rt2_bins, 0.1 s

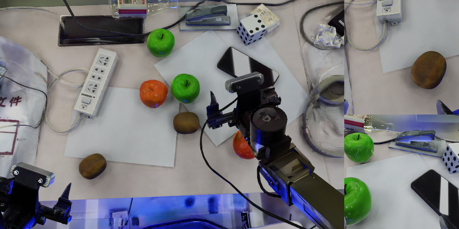R 407 -209 126, 89 11 -45, 14 -99 2, 84. L 273 229 125, 66 -25 -70, -47 -87 -13, 84. Camera 189 -33 756, 28 -5 -96, -17 -98 0

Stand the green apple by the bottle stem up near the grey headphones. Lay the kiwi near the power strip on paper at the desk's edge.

0 146 140 126 127 138 133 0 131 121 127 140 146 115 0
